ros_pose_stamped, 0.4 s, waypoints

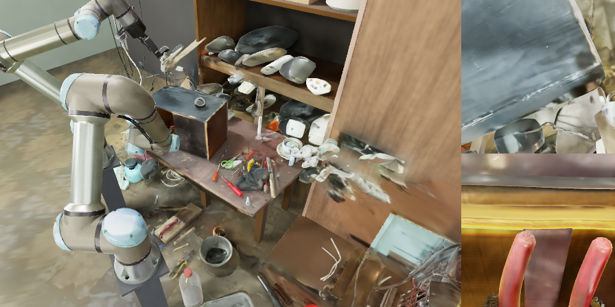R 370 313 45, 59 38 -71, -54 84 0, 55. L 377 370 437, 49 1 -87, -3 100 -1, 88. Camera 3 -892 947, 40 64 -65, 86 -52 1
right_pose: {position: {x: 0.3698, y: 0.3134, z: 0.0453}, orientation: {x: -0.262, y: 0.887, z: 0.106, w: 0.366}}
right_gripper: {position: 0.0548}
left_pose: {position: {x: 0.3766, y: 0.3701, z: 0.4373}, orientation: {x: -0.018, y: 0.967, z: -0.002, w: 0.254}}
left_gripper: {position: 0.0876}

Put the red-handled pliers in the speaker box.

right_pose: {position: {x: 0.3844, y: 0.3215, z: 0.0329}, orientation: {x: -0.262, y: 0.887, z: 0.106, w: 0.366}}
right_gripper: {position: 0.0678}
